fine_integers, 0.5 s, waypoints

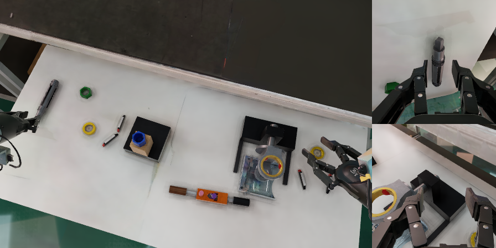R 513 -283 178, 65 62 -45, 68 -74 -4, 59. L 478 550 62, 50 15 -85, 6 98 20, 35. Camera 232 5 931, 34 7 -94, 20 -98 0
51336,-28329,17791,-22193,-8355,-13469,5883,47788,55017,6189,1464,26063,2483,3536

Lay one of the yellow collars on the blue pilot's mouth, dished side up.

53369,-37030,3920,-26104,-6253,-12184,5928,48414,55265,5028,1498,26051,2313,3606
